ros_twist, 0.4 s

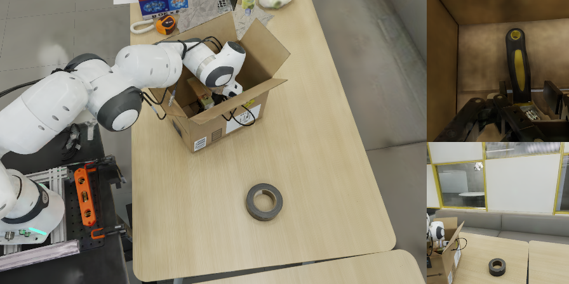R 566 289 47, -39 -18 -90, -29 96 -6, 45. Camera 439 -392 1206, 11 44 -89, 97 -23 1

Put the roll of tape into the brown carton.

twist: {linear: {x: 0.000, y: 0.001, z: 0.056}, angular: {x: 0.01, y: -0.01, z: 0.00}}
gripper: {position: 0.044}
